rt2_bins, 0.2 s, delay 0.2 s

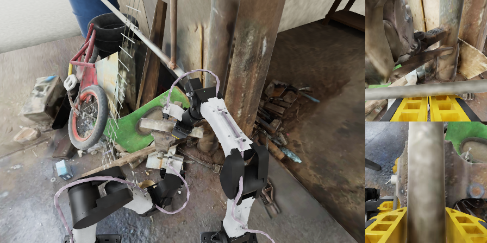R 374 -60 611, 12 51 -85, 97 -24 0, 39. L 299 -62 478, 94 -26 -23, -28 -96 -4, 0. Camera -71 -66 1204, 63 -3 -77, -2 -100 1

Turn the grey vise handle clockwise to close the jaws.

0 128 128 128 128 128 128 255 129 133 150 125 117 130 255
